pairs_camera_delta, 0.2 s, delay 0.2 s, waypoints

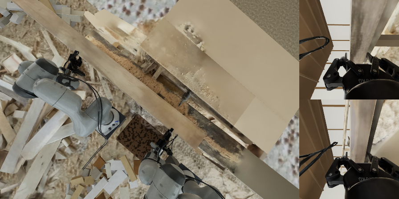R 176 232 1046, 57 -81 12, 0 14 99, 75. L -614 -401 1138, 33 -93 13, 1 14 99, 76. Camera 1094, 0 -14 -99

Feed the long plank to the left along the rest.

R: position x=+11 y=+5 z=-1 rotation rx=+0.1 ry=-0.2 rz=-0.2 grip=-1 | L: position x=+8 y=+2 z=+0 rotation rx=+0.0 ry=-0.2 rz=-0.3 grip=-1
